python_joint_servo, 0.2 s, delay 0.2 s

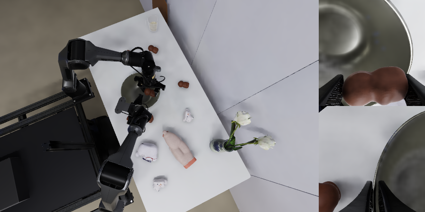R joints 47 118 -79 34 45 -111, 230 80 86, -17 46 -87, 72 66 21, 6. L joints -20 116 -87 -20 67 -55, 351 108 120, -15 -30 -94, 69 -71 12, 64. Camera 279 -163 953, 10 21 -97, 91 -41 0
right.servo_j([0.816, 2.054, -1.384, 0.594, 0.788, -1.943])
right.gripper.move(0.006)
left.servo_j([-0.345, 2.017, -1.521, -0.349, 1.171, -0.967])
left.gripper.move(0.064)

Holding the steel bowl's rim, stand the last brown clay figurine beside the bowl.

right.gripper.move(0.001)
left.servo_j([-0.334, 2.003, -1.530, -0.337, 1.191, -0.973])
left.gripper.move(0.023)
